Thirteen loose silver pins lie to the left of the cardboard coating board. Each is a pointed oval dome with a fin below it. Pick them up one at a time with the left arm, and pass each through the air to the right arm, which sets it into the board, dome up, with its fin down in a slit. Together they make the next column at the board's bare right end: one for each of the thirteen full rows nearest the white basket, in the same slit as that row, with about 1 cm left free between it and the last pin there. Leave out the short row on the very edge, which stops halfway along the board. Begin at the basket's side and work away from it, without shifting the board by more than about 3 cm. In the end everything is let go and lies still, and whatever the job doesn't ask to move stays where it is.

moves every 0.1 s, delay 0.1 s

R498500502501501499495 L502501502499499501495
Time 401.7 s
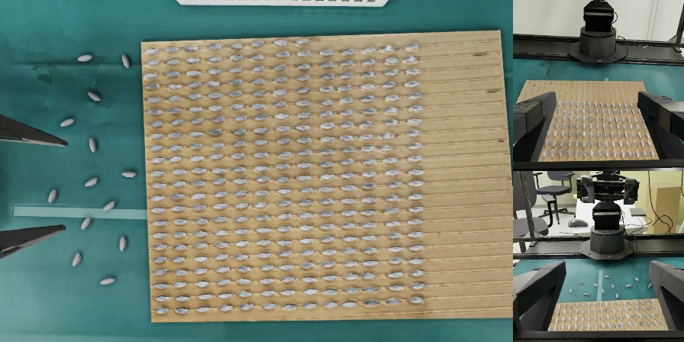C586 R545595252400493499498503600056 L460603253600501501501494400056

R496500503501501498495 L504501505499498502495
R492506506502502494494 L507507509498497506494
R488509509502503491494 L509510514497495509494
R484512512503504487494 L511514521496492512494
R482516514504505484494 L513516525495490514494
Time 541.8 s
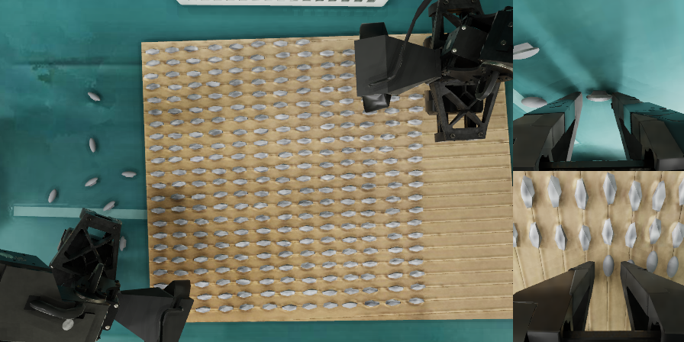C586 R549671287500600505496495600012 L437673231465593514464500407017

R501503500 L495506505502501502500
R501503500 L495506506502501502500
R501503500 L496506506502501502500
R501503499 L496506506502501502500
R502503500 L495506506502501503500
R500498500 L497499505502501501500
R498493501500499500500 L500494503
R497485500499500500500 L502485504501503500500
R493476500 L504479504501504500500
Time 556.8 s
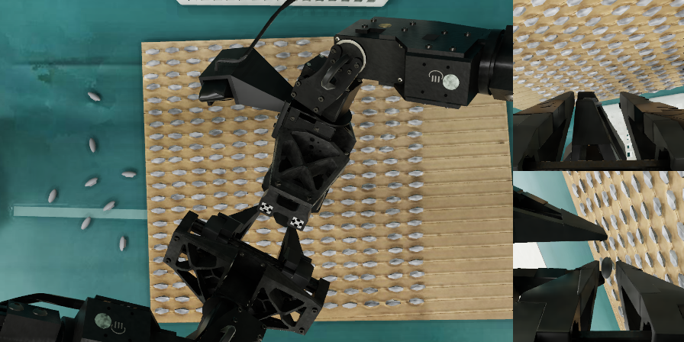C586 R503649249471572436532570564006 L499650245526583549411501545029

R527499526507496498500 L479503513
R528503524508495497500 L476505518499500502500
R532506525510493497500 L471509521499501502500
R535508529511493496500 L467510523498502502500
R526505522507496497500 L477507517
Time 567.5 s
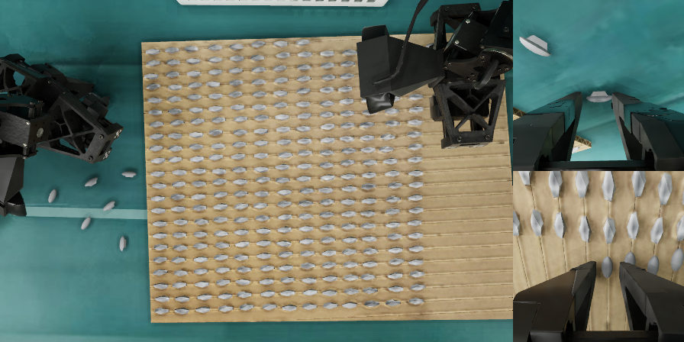C586 R551671284502600494496506600011 L443673283520593531418499557017

R502503500 L496503500
R502503500 L497503500
R502503500 L497503500
R502502500 L497503500
R500497500500500500500 L500497500500500500500
R498491501501500501500 L504490501500500499500
R495481500499501501500 L507482498
R490473499499502502500 L513474495
R483474495495504502500 L522476488501499497500
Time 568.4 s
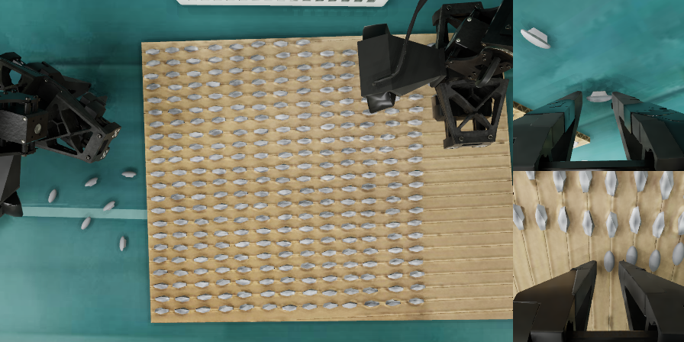C586 R551668283503600493497508600010 L443669283519593531417498556017

R479477492492506501500 L529480481501498497500
R474482488490507501505 L534485476501498497500
R472486486489508502505 L536488475502498497500
R473489486489508502500 L535490476502499498500
R471488485489507502500 L535491476502499498500
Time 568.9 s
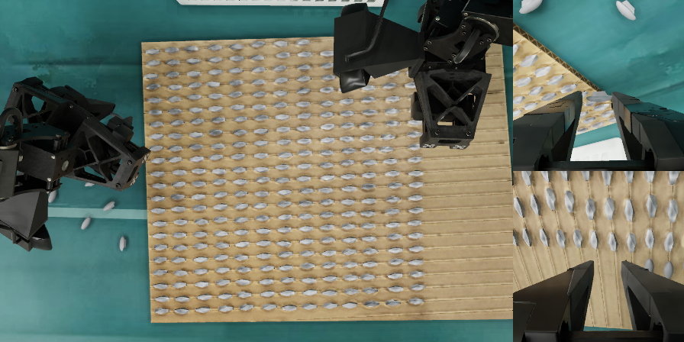C586 R543661279501598480507520598014 L454664274520592532416499554017

R470488483489507503500 L536490476502498497500
R469488482489508503500 L536490475502498497500
R468487480489508503500 L537489474502498497500
R467487479489508504500 L537489474501498497500
R467487478489507504500 L537489474501498497500
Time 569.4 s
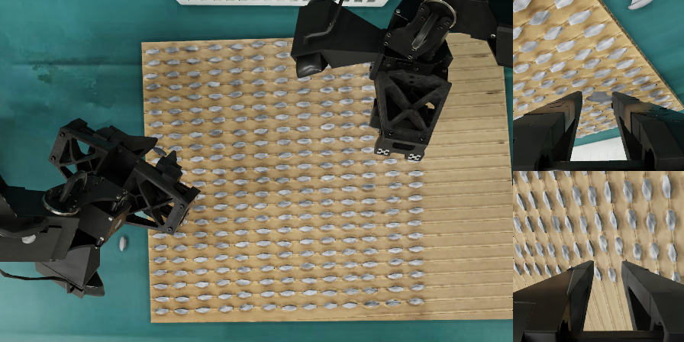C586 R531658272495593464519537591015 L468662263520591535414499551017

R466486476488507505500 L537489474501498497500
R465486475489507505500 L537488473501498497500
R464486474489508505500 L537488473501498497500
R464485473489508506500 L537487472501498496500
R464485472489507506500 L536486473501497496500
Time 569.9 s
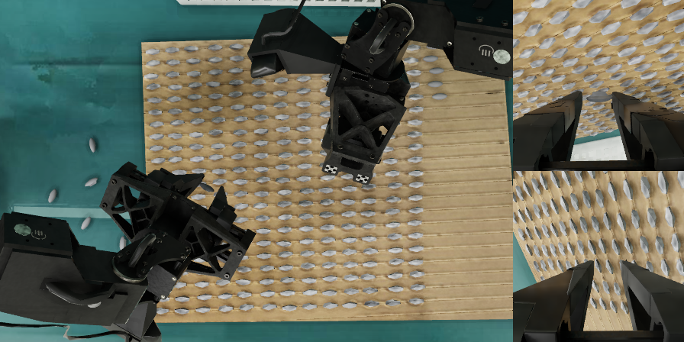C586 R518654262485585449528553580015 L482659253521590538413500549017

R464485473490507507500 L535486474501497496500
R467487474491506506500 L532486477501498496500
R471488477493505506500 L527487480500498497500
R476490480494504505500 L523488483500498497500
R483491487496503504500 L516489487500499497500
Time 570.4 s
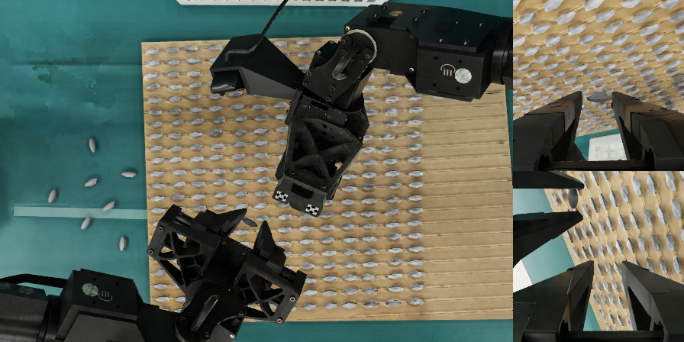C586 R505651251475576440533565569015 L494656243521589540411500546017

R486493488497502504500 L513489491500499497500
R487495489498502503500 L511490492499499496500
R488496489498501503500 L511489492499499496500
R490495491499500503500 L509490493499500497500
R492495493500500503500 L507490494
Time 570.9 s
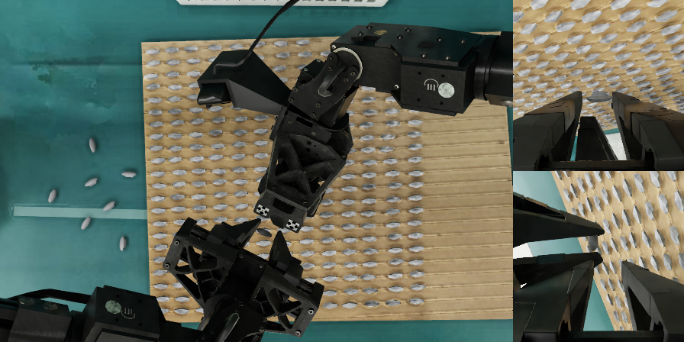C586 R501651247471573438534568565015 L498656241521589541411500545017

R493496495500499503500 L506490495500500497500
R494495496500499503500 L503492497
R495494497500499503500 L502494499500500498500
R496494498 L502493499
R498495498501499502500 L501493499
